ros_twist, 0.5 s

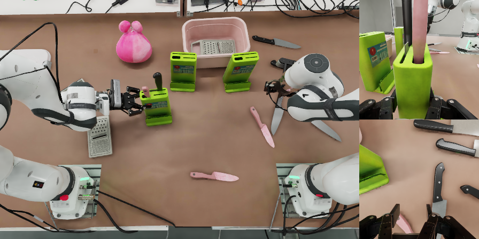R 384 -409 120, 17 -5 -98, -29 -96 0, 50. L 348 179 134, 14 -93 -34, -99 -15 0, 49. Camera -45 29 1035, 32 1 -95, -1 -100 -1

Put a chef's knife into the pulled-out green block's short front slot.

right_twist: {linear: {x: 0.014, y: -0.096, z: -0.059}, angular: {x: 0.07, y: 0.22, z: -0.10}}
right_gripper: {position: 0.050}
left_twist: {linear: {x: -0.001, y: 0.000, z: 0.000}, angular: {x: 0.00, y: 0.00, z: 0.00}}
left_gripper: {position: 0.009}
